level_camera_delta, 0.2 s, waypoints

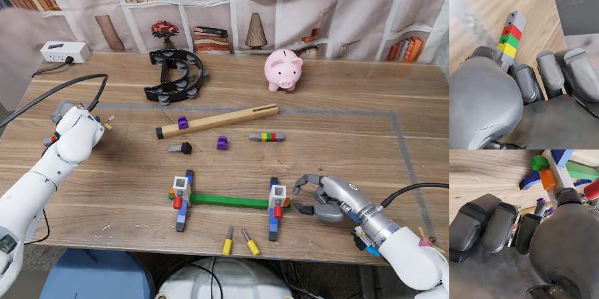R 176 699 299, -71 69 12, -12 4 -99, 21, tips -36 -149 232, -35 -178 232, -9 -140 134, 11 -142 126, 27 -153 114. L -479 774 531, -68 71 -20, -29 0 96, 18, tips -37 155 225, -38 181 226, -13 148 138, 9 151 137, 24 157 119. Camera 786, 0 85 53, 100 0 0

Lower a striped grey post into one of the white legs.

R500500500500500500503t500499500i500500500l500500500 L499494501500501500482
